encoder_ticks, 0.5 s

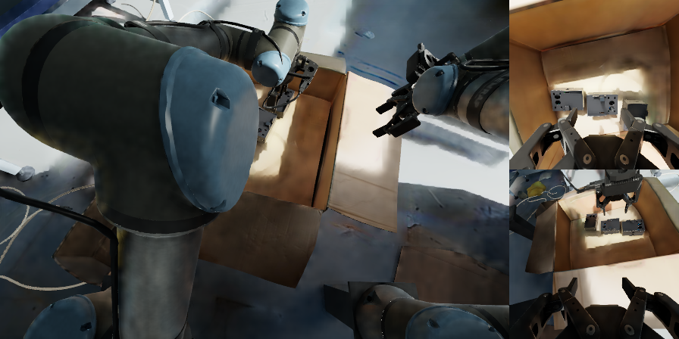R joints -90 -100 -119 -53 119 -68, 474 -310 303, 0 50 -87, 92 -34 -19, 87. L joints -110 -133 -80 -56 91 94, 634 -60 188, 0 0 -100, -91 41 0, 88. Camera 117 2 838, 37 2 -93, 2 -100 -1
1020,914,696,1445,3402,1274,87,799,530,1136,1415,3086,3121,88

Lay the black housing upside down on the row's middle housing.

1020,914,696,1445,3402,1274,87,799,530,1139,1412,3086,3121,87
